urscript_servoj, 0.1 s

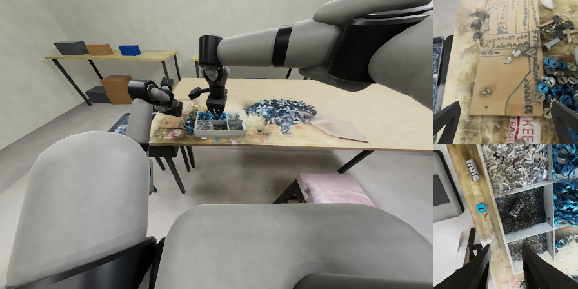R joints -94 6 -74 -76 31 71 -56, 527 49 133, 14 -3 -99, 97 -20 14, 30. L joints -17 23 10 -127 39 90 19, 595 279 116, 74 11 -66, -3 -98 -20, 89. Torso joints 560. Base. Camera 64 58 418, 70 -1 -71, -1 -100 0
servoj([-1.6491, 0.1079, -1.2941, -1.3291, 0.5365, 1.2381, -0.9831]) # right
rq_move(170) # right
servoj([-0.3013, 0.4075, 0.1669, -2.2107, 0.6876, 1.5623, 0.3386]) # left
rq_move(2) # left
set_torso([0.560])
set_base([0.000, 0.000, 0.0000])

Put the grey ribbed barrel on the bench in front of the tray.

rq_move(172) # right
set_base([0.010, 0.001, 0.0000])
